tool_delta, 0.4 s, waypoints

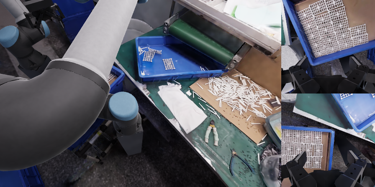R -137 420 558, -1 100 0, 87 0 -50, 85. L -419 426 600, -1 100 -1, -80 -1 -60, 85. Camera 729, 1 87 50, 100 -1 0

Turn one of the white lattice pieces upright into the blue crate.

R535503513500500517500
